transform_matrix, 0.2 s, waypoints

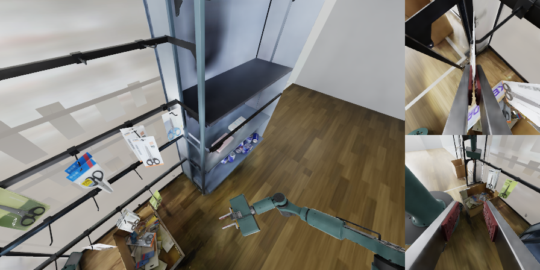R 444 -98 621, -23 85 -48, 96 26 0, 30. L 247 659 437, -12 55 -83, 99 3 -11, 2. Base. Camera 303 0 1383, 68 0 -73, 0 -100 0
right matrix: -0.123 0.965 -0.232 0.444 0.460 0.263 0.848 -0.098 0.879 -0.002 -0.476 0.621; gripper: 0.030
left matrix: 0.034 0.993 -0.115 0.247 0.834 0.035 0.550 0.659 0.550 -0.115 -0.827 0.437; gripper: 0.002
base: 0.000 0.000 0.000

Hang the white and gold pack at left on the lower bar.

right matrix: -0.128 0.965 -0.230 0.443 0.456 0.263 0.850 -0.097 0.881 0.003 -0.474 0.620
left matrix: 0.039 0.993 -0.112 0.250 0.836 0.029 0.548 0.662 0.548 -0.115 -0.829 0.433; gripper: 0.000
